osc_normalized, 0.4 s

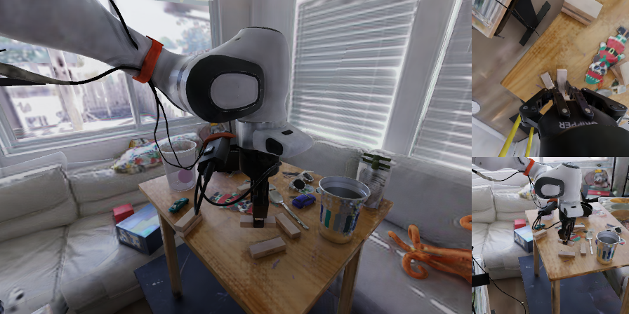R 492 -144 60, 0 1 -100, 74 67 1, 23. Camera 203 -382 355, 64 67 -38, 71 -70 -3

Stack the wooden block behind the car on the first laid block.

[-0.041, -0.134, -0.062, 0.006, 0.000, 0.411, 0.99]
